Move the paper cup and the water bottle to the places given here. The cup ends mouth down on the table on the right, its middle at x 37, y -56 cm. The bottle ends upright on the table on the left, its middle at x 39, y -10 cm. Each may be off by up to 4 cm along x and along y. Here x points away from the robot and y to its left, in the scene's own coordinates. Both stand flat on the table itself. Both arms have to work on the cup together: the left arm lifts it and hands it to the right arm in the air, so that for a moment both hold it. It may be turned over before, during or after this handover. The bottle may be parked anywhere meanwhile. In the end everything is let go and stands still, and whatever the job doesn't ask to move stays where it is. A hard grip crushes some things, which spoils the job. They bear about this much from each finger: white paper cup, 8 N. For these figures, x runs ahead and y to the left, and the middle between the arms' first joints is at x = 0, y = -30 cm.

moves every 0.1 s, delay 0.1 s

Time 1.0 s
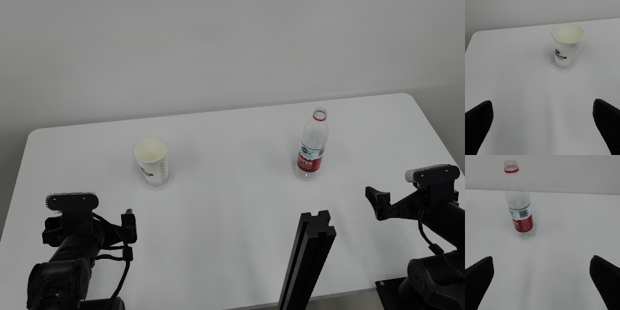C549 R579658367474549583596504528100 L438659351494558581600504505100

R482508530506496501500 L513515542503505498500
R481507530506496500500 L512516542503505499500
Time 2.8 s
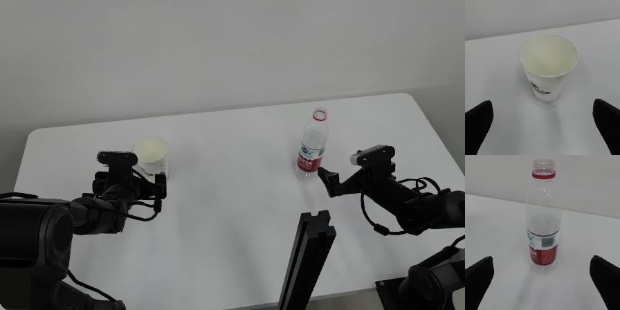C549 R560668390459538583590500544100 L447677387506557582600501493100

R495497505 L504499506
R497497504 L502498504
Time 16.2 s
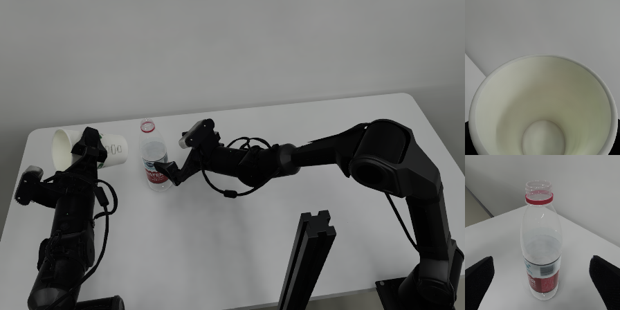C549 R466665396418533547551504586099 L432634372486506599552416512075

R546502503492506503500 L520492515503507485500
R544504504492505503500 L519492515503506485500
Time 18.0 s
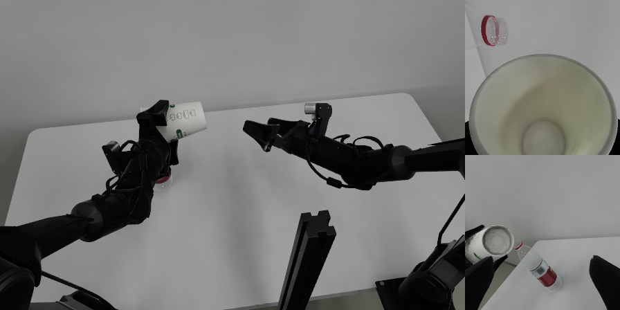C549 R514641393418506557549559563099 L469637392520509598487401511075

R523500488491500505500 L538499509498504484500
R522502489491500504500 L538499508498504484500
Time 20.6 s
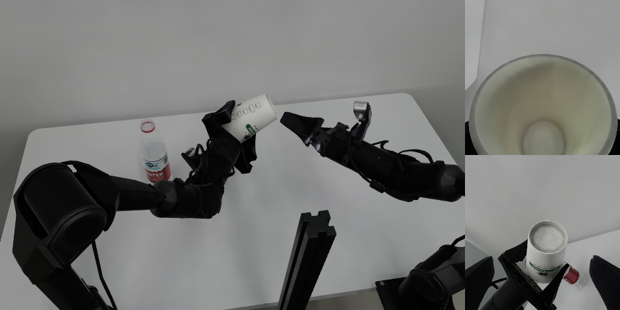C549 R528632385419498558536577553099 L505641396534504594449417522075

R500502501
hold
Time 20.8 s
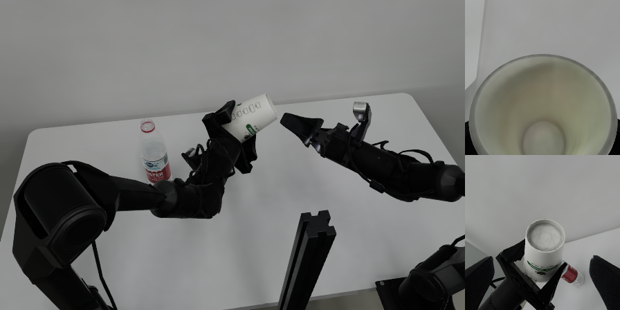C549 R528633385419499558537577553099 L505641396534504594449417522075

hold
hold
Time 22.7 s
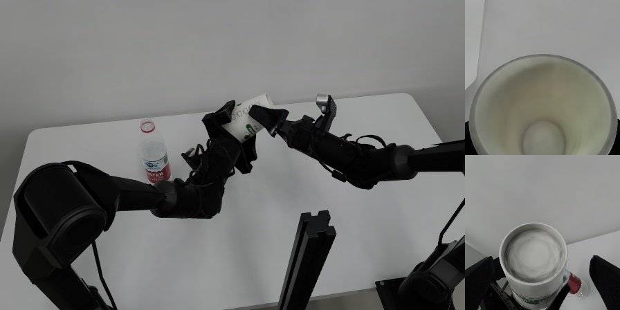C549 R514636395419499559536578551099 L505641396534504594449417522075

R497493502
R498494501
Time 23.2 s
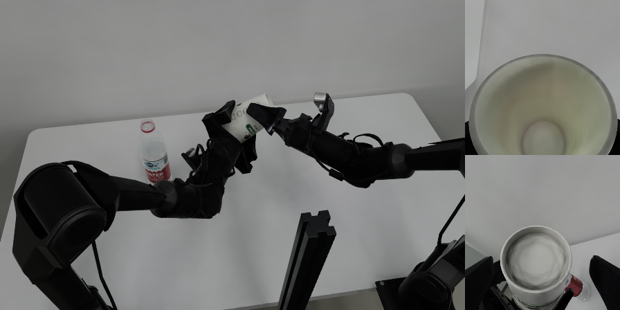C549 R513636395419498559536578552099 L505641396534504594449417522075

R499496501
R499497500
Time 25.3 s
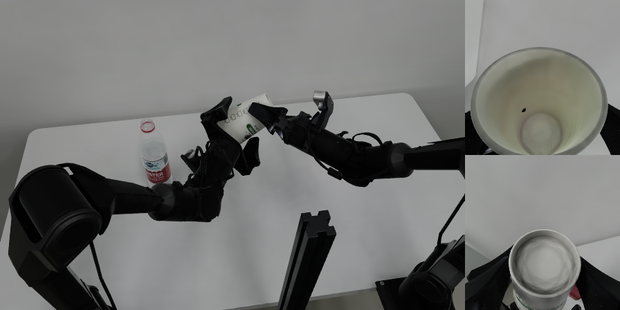C549 R513634396419497559536578552064 L504640393535503594449417522099

R503502502501501498500 L481502458
R502503502 L485503469
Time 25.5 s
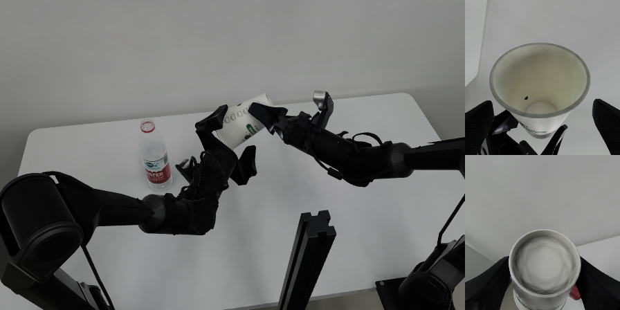C549 R513635396419497559536577552064 L502640386535503594448417522099

R506506507501503496500 L487503476
R510509511502505493500 L489503479
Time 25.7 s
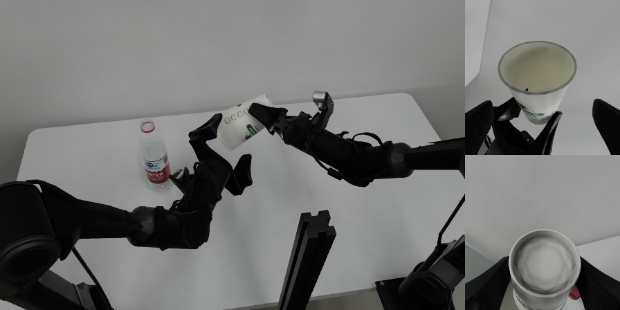C549 R513635396420498560537577552064 L500639381535503594448417522099

R517515517502508489500 L492503485
R522519521503510486500 L494504492
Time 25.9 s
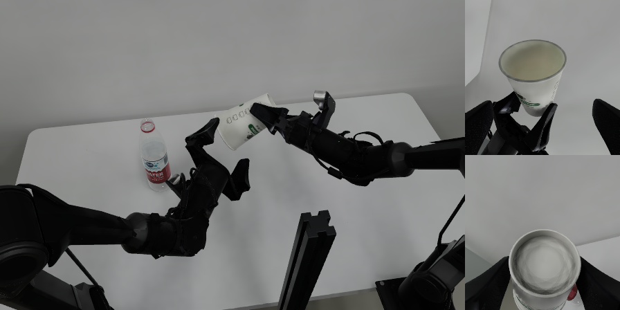C549 R514636398421500561541574552064 L499639378534503594448417522099

R528522524503512483500 L496505497
R531523525503512481500 L497505498
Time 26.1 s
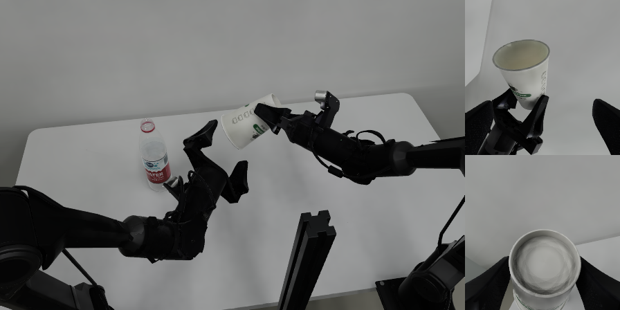C549 R518639401425506566550570551064 L498639377534503594448417521099

R523517517501509487500 L498504498
R524516516501508487500 L498504498
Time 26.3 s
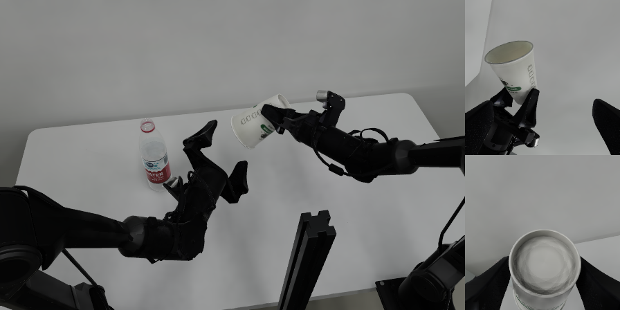C549 R523643405430512570560564549064 L498639377534503594448417521099

R528518517501509485500 L498504499
R523514514501507488500 L499503500
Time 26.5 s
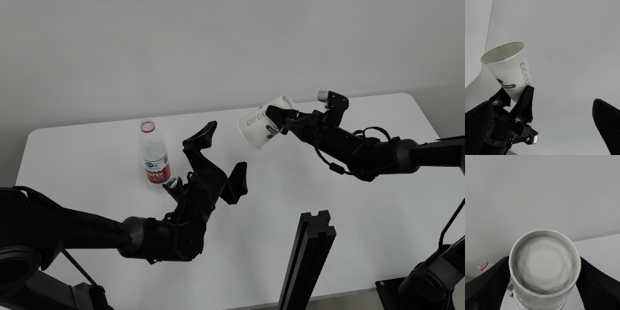C549 R526646407434517573566559546064 L498639376534503594449417521099

R526515513500507486500
R529517514500508484500
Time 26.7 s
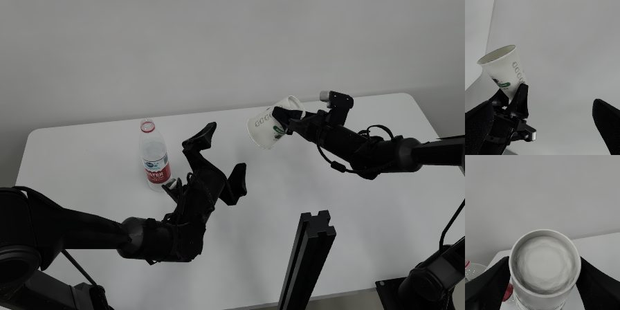C549 R530649410438521576572553544064 L498640376534504594449417522099

R525514511500506487500
R528514510500506486500
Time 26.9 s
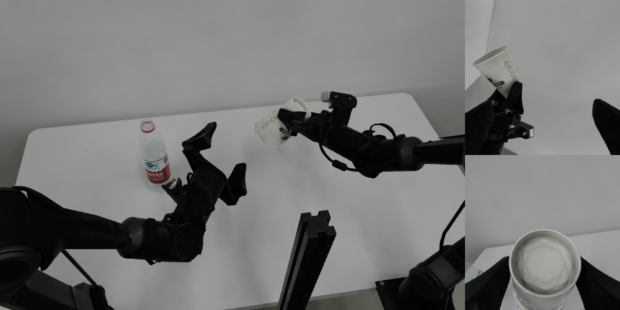C549 R534652412443527578578547541064 L498640376534504594449417522099

R531516510499506485500
R526513508500505487500
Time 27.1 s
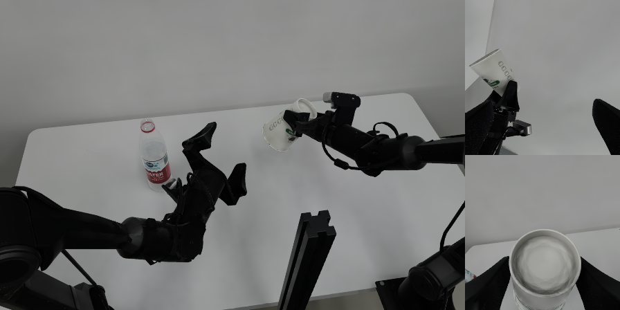C549 R539655413448532579583541538064 L498640376534504594449417522099

R529514507499505486500
R533516506498505484500
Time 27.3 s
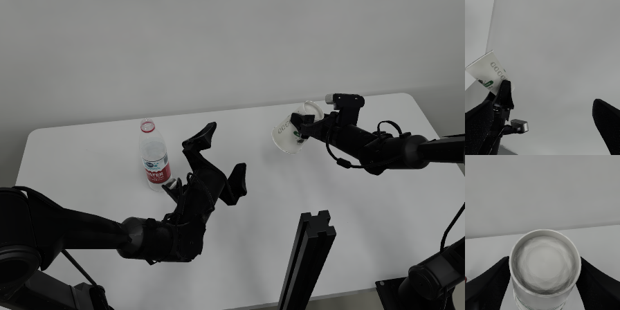C549 R543658415453536580587534536064 L498640376534504594449417522099

R527513505498505487500
R530514503497504486500
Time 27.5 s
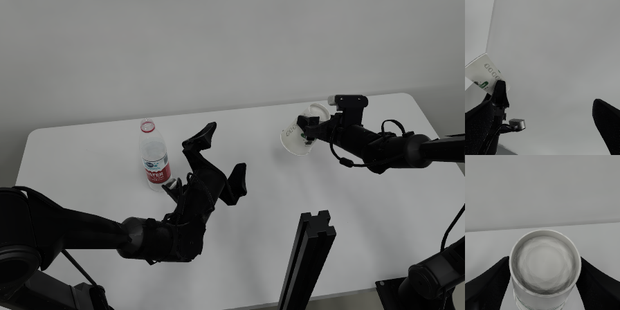C549 R548661416458541581591527533064 L498640376534504594449417522099

R533515502496504485500
R529513501497503487500
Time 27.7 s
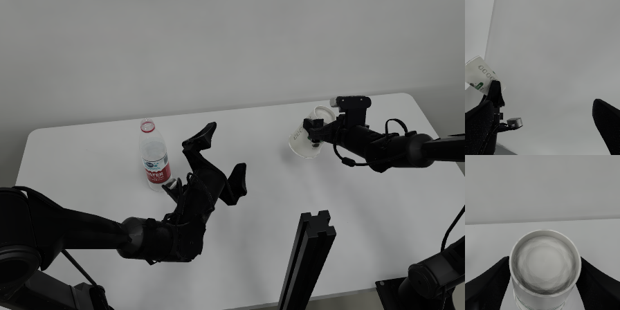C549 R552663416463546581593520531064 L498640376534504594449417522099

R528517499496502487500
R528520498496502487500
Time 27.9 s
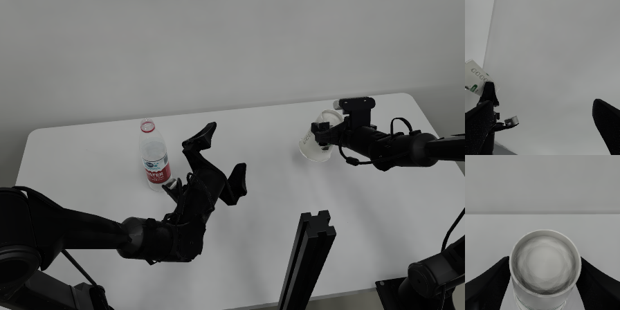C549 R557666416468551580595513529064 L498640376534504594449417522099

R528521498495502488500
R520524498496502491500
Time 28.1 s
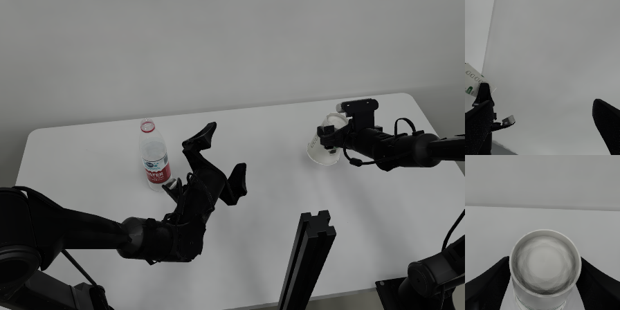C549 R562669416473554579596507528064 L498640376534504594449417522099

R513525499497502494500
R509523499498501496500
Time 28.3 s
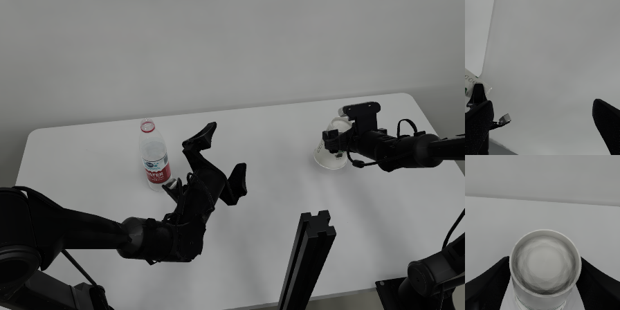C549 R565673415476558578596503528064 L498640376534504594449417522099

R507517501
R505512502
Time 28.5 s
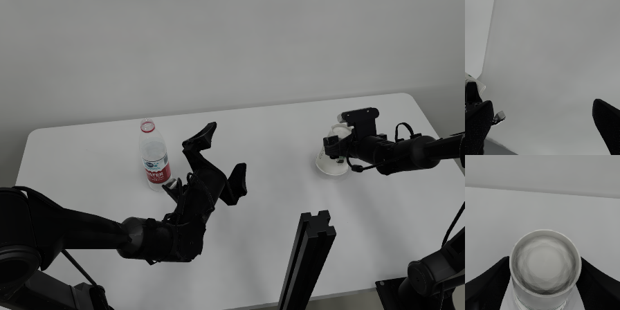C549 R566677415478560577596501527064 L498640376534504594449417522099

R503510502
R501509502
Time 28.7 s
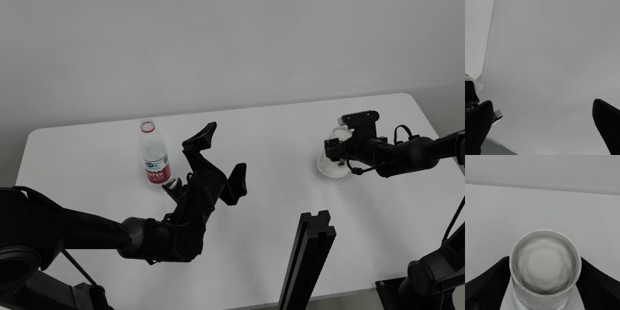C549 R567679415478560577596501526064 L498640376534504594449417522099

R501508501
R500508501
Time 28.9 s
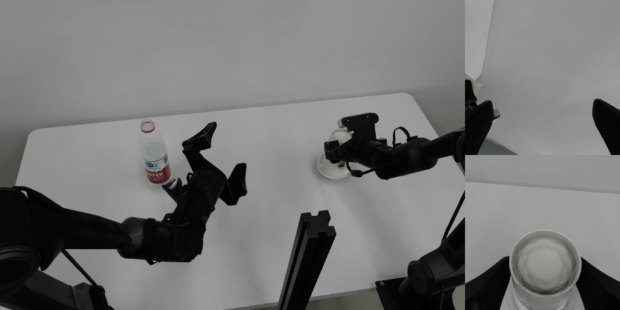C549 R567681415479560577596500527064 L498640376534504594449417522099

R500508501501500500500
R500505502
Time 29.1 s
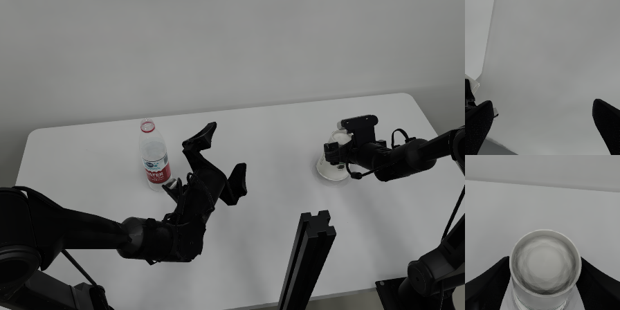C549 R567682415479560577596500527064 L498640376534504594449417522099

R500502501
R500502500
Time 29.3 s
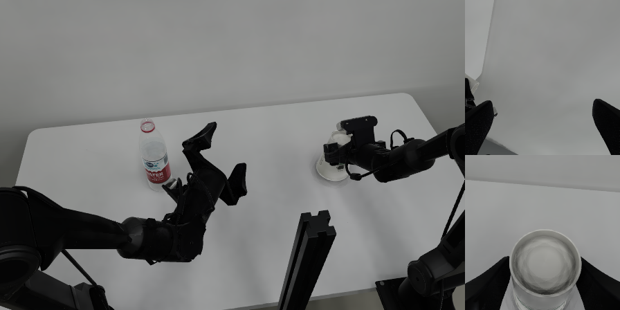C549 R567683415478560577596500527064 L498640376534504594449417522099

R501502500
R501502500
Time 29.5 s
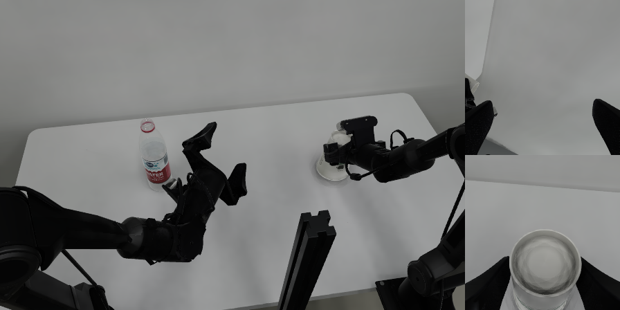C549 R567683415478560577596500527064 L498640376534504594449417522099

R500502500
hold
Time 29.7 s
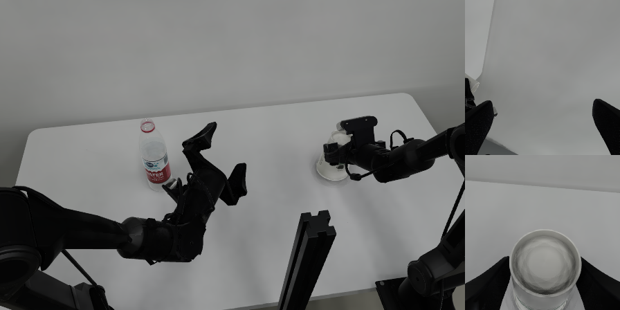C549 R567683415478559578596500527064 L498640376534504594449417522099

R501502500
R501502499
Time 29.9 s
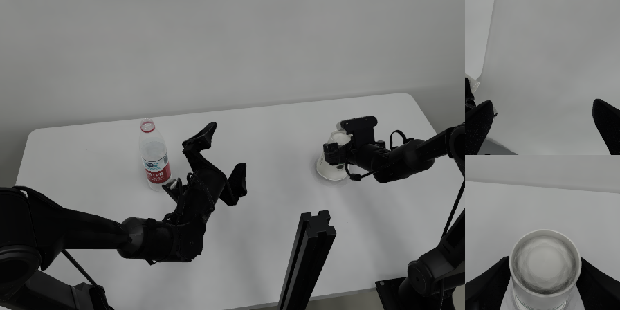C549 R567683415478559578596500527064 L498640376534504594449417522099

hold
hold
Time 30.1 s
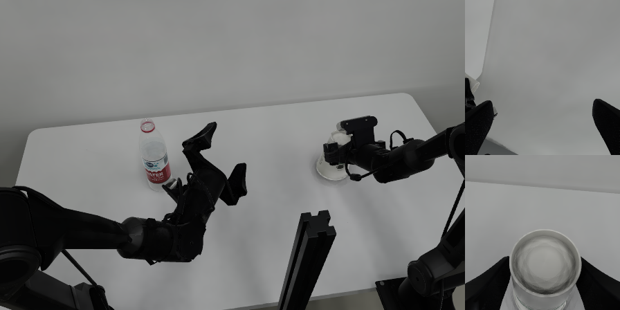C549 R567683415478559578596500527064 L498640376534504594449417522099

hold
R501500498499500500536
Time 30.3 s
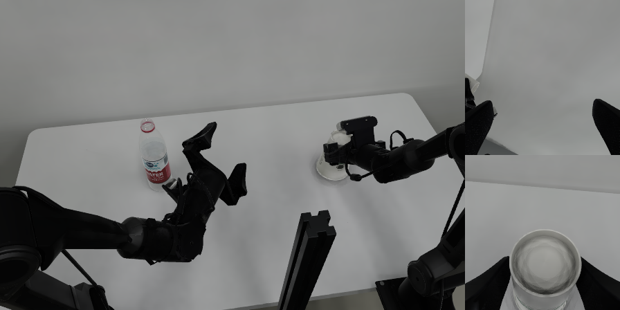C549 R567683415478559578596500527064 L498640376534504594449417522099

R501499497499500500536
R502492490499500500523
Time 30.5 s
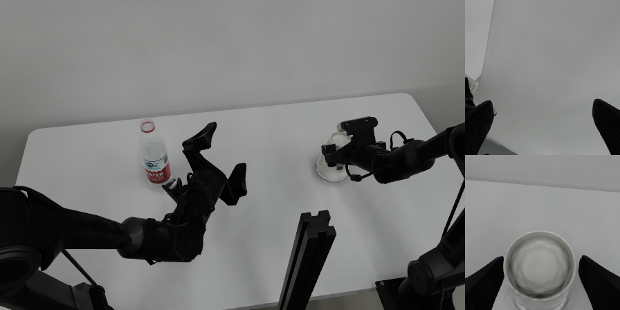C549 R567683415479560577596500527086 L498640376534504594449417522099

R503483484500500500505
R506466474
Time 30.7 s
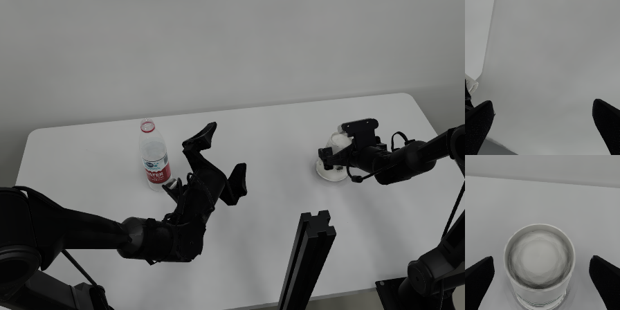C549 R568683413479561576596500527099 L498640376534504594449417522099

R508455467
R507453471
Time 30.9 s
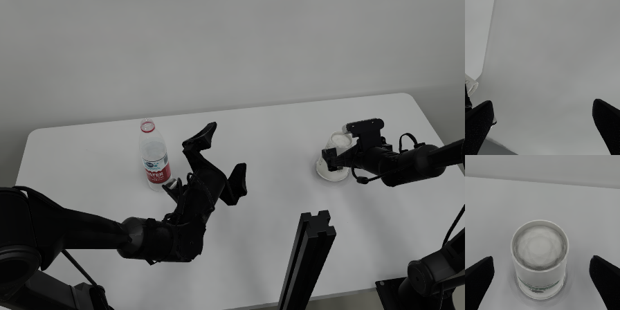C549 R569678408479561576596500527099 L498640376534504594449417522099

R504457477
R501472487
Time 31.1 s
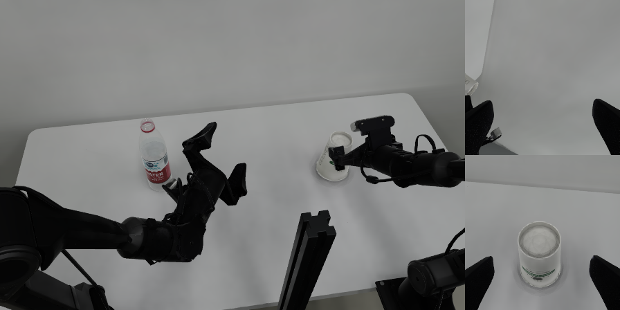C549 R571671403479561577597500526099 L498640376534504594449417522099

R499482495
R497487501503500501500
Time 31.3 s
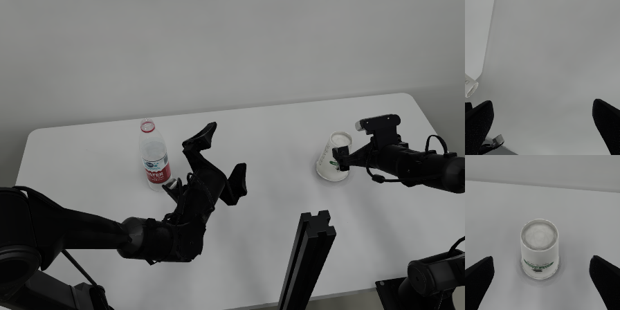C549 R572669401480562576597500526099 L498640376534504594449417522099

R497487504504500501500
R497487504504499501500
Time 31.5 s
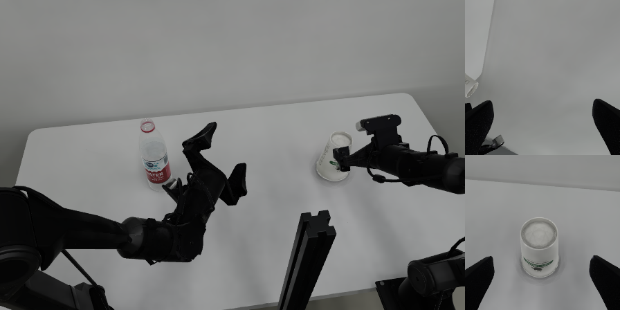C549 R572669400480563575597500526099 L498640376534504594449417522099

R496487504504499501500
R497489503503499501500
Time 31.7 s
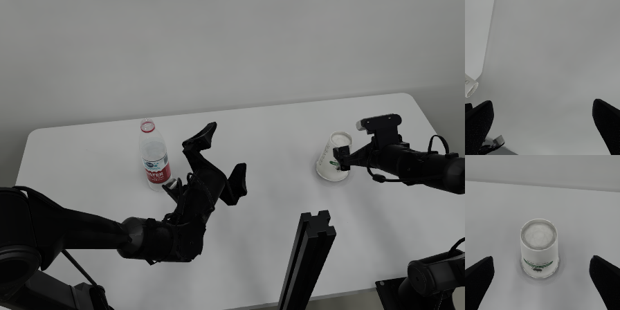C549 R572668401480562576597500526099 L498640376534504594449417522099

R498493502
R499497501
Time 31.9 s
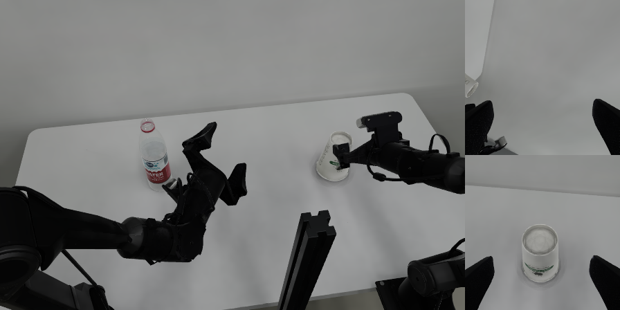C549 R571666401479560577597500526099 L498640376534504594449417522099

hold
hold
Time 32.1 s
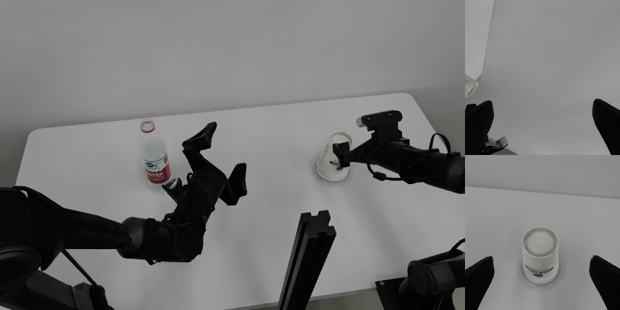C549 R571666402479560577596500526099 L498640376534504594449417522099

hold
hold
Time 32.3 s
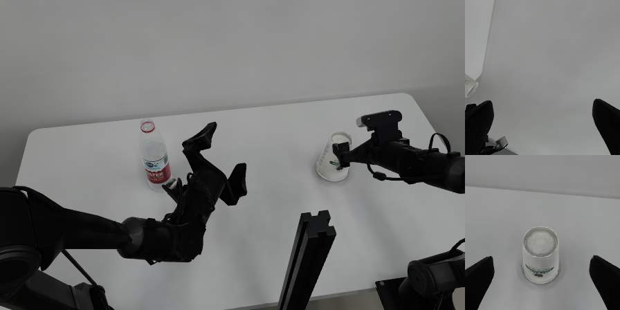C549 R571666401479560577596500527099 L498640376534504594449417522099

hold
hold
